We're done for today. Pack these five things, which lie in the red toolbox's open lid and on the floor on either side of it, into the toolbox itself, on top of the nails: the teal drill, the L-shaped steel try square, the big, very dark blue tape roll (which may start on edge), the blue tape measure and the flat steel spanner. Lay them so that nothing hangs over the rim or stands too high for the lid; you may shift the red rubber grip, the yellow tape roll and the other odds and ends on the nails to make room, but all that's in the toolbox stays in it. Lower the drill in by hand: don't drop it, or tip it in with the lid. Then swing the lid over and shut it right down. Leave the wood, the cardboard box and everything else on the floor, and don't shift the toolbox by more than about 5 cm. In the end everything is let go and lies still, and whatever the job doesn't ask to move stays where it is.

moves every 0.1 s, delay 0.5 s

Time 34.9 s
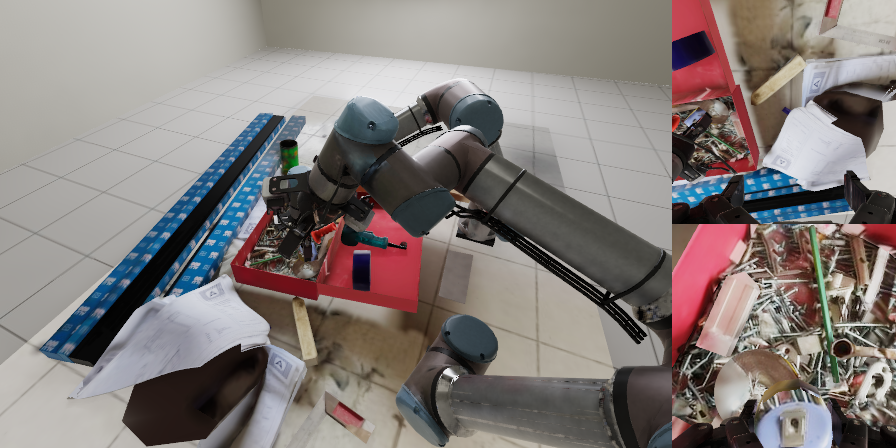C541 R476703442499600500478500598065 L480615367458589519460501408088

R498505506
R498505506
R498504506500500499517
R498504505500500499517
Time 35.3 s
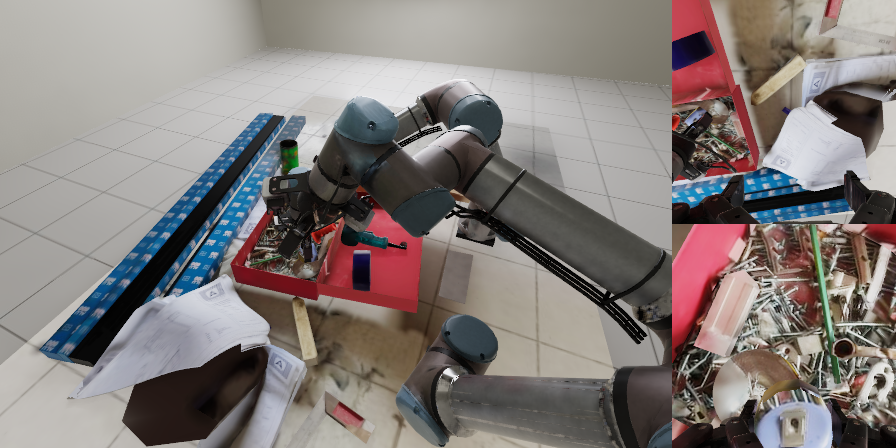C541 R476704442499600500478500598065 L480615367458589519460501408088

R498503505500500499517
R497502505500500499517
R497501505500500499517
R497501506
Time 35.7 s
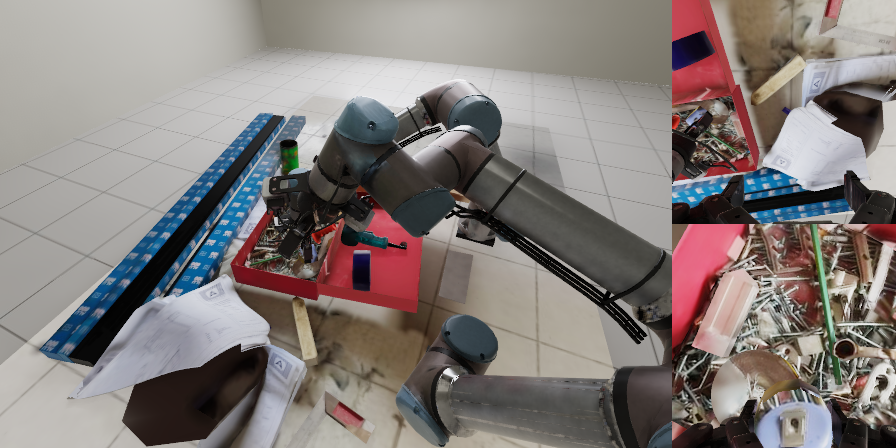C541 R476705442499600500478500598065 L480615367458589519460501408088

R497500506
R497500506
R497500505
R497500505
